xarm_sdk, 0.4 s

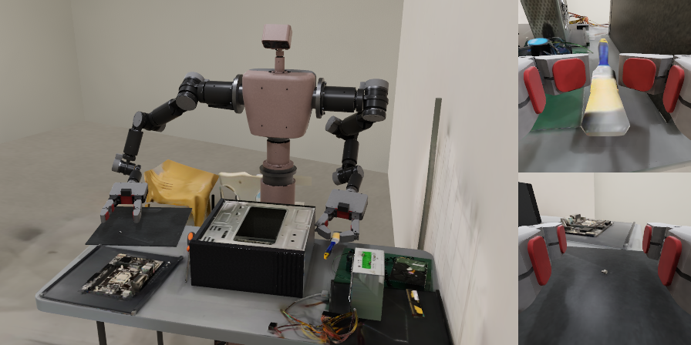R 459 -530 68, 95 28 -11, 28 -96 0, 106. L 422 294 54, 94 -13 -31, -14 -99 0, 0. Camera 2072 432 912, -91 -23 -34, -24 97 0
right.set_servo_cartesian([459.2, -530.2, 68.0, 179.2, -83.8, 17.2])
right.set_gripper_position(850)
left.set_servo_cartesian([422.1, 293.7, 54.1, 179.7, -71.8, -7.8])
left.set_gripper_position(0)

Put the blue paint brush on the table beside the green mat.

right.set_servo_cartesian([459.4, -530.1, 68.2, 179.4, -83.9, 16.9])
right.set_gripper_position(847)
left.set_servo_cartesian([422.2, 294.6, 37.2, 179.9, -71.9, -7.8])
